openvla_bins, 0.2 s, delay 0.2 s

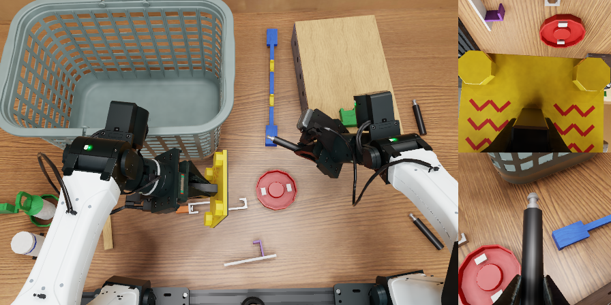R 152 -7 817, -66 0 75, 41 -84 36, 14. L -46 68 705, 73 25 64, -3 -92 38, 17. Camera 895, -4 -34 -94

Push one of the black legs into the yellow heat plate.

111 135 122 133 114 116 0 128 128 128 128 128 128 0
